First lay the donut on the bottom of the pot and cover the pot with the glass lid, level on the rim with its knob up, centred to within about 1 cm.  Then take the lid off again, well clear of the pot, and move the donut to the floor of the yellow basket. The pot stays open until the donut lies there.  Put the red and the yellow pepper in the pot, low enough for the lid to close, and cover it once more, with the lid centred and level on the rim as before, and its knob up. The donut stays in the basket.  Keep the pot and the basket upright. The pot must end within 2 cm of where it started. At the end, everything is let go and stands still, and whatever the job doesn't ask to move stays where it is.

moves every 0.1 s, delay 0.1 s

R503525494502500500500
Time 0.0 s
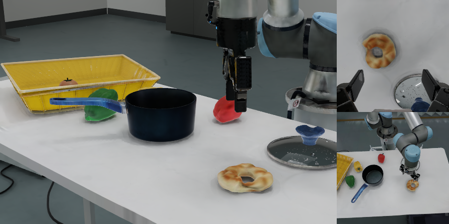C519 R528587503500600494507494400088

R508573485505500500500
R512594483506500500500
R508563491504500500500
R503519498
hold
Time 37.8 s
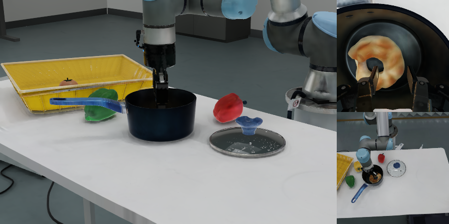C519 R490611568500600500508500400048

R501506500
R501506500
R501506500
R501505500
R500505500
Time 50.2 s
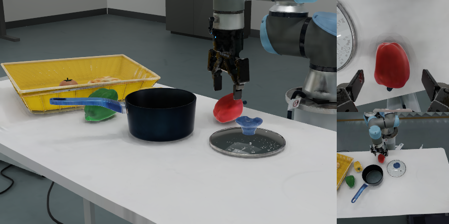C519 R532606584500600500545500411088

R500508500500501500500
R500507500
R500506501
R500505501
R500505501
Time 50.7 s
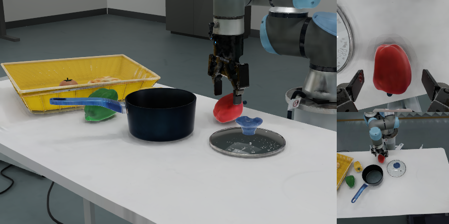C519 R532609584500600500544500410088

R500505501
R500505501
R500504501
R500504501
R500504501
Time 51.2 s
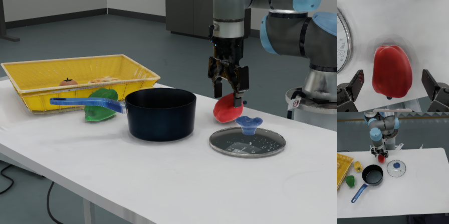C519 R532611584500600500545500410088

R500504501
R500504501
R500503501
R500503501
R500503501
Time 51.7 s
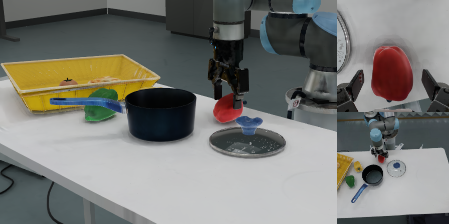C519 R532612584500600500545500410088

R500504501
R500504501
R500504501
R500503501
hold
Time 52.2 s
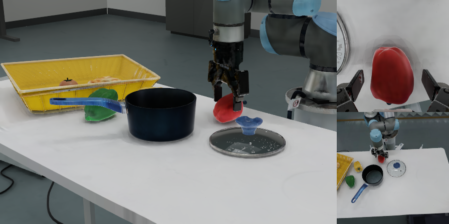C519 R532614584500600500545500410088

hold
hold
hold
R500500500500500500460
R500500500500500500460
R500500500500500500460
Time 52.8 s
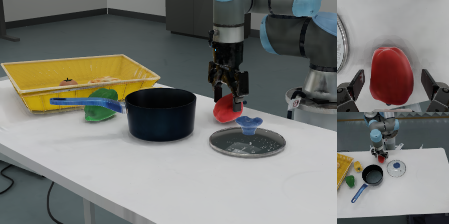C519 R532614584500600500545500410078

R500500500500500500460
R500500500500500500460
R500500500500500500460
R500500500500500500460
hold
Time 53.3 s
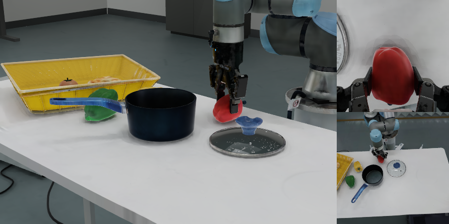C519 R532614584500600500545500410059

R500493499
R498475497
R498451496
R499436497
R501436501
R502453502
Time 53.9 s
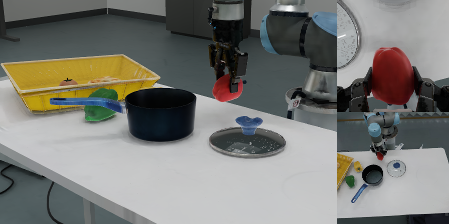C519 R532597583500600500544500410059

R501477502
R501494501
hold
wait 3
R494498497501502500490
R479495492504505501490
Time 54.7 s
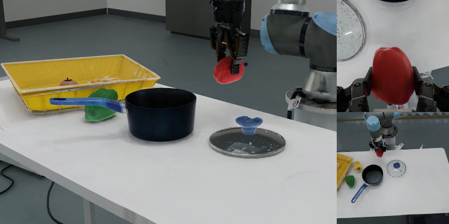C519 R532588584500600500544500410059

R458493486507510502490
R440493481510515503490
R428496480512518504490
R424500481513518504490
R429505486512516504490
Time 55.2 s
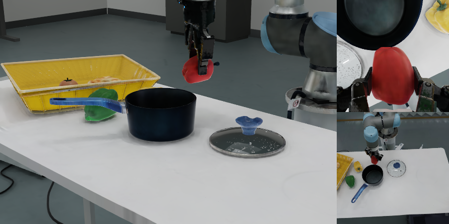C519 R510586577497599514526514404059

R442508491510513503490
R461507495507508502490
R482504498503504501490
R495502500
hold
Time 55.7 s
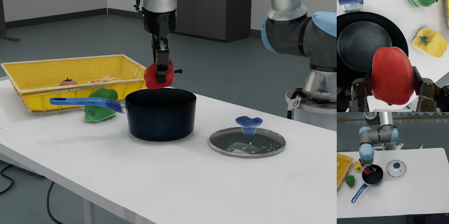C519 R490588574497597525511526404059

hold
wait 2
R500506500
R500512500
R501517500
R501517500
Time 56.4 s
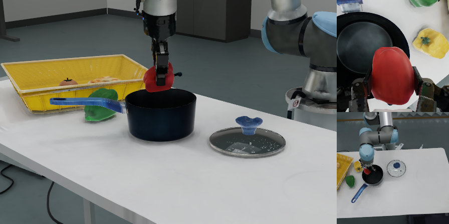C519 R490591574497597525510525404059

R501517500
R501517500
R501518500
R501517500
R500512500
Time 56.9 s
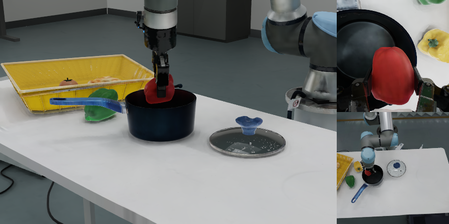C519 R490598574497597525510525404059

R500511500
R500511500
R501513500
R501511500
R501510500
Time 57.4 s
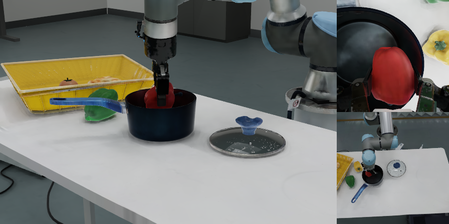C519 R490603574497597525510525404059

R501509500
R501508500
R501508500
R500507500
R500507500
